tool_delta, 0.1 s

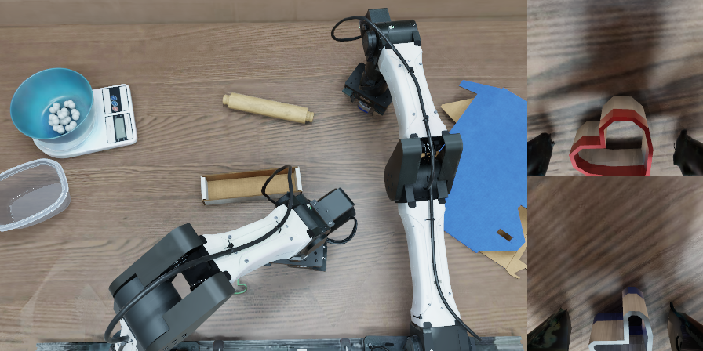R 219 886 508, -1 100 4, 81 3 -58, 54. L 45 883 163, -1 100 -2, 100 1 -9, 69. Camera 900, -1 93 36, 100 1 0

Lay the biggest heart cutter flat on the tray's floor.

R499500496501501500501 L500500500500500500501
